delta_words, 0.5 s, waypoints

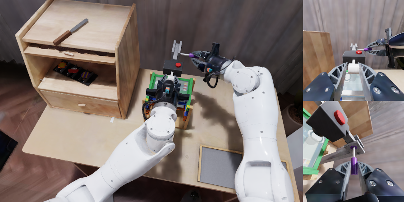R 177 557 592, -57 35 74, 10 -87 49, 15. L 72 556 472, 19 17 97, 98 -1 -19, 26. Camera 861, 0 83 56, 100 0 0

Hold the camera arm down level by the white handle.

R left 6 away 1 tipaway 0 close 15 L tipaway 0 close 26
